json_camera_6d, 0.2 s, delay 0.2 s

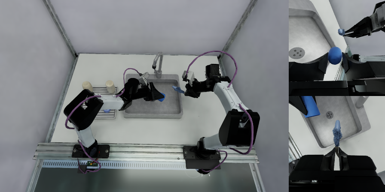R 244 -16 915, -64 8 76, 42 -79 44, 11. L 89 -1 909, 90 -18 39, 39 -3 -92, 48. Camera 931, 1 -50 -86
{"right": {"position": [0.244, -0.016, 0.915], "rotation": [-0.638, -0.603, -0.479, 0.421, -0.794, 0.438], "gripper": 0.011}, "left": {"position": [0.089, -0.001, 0.909], "rotation": [-0.177, -0.983, -0.043, 0.393, -0.030, -0.919], "gripper": 0.048}}

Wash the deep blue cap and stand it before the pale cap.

{"right": {"position": [0.168, -0.030, 0.925], "rotation": [-0.589, -0.598, -0.544, 0.385, -0.799, 0.461], "gripper": 0.000}, "left": {"position": [0.051, -0.034, 0.916], "rotation": [-0.262, -0.955, 0.141, 0.172, -0.190, -0.967], "gripper": 0.003}}
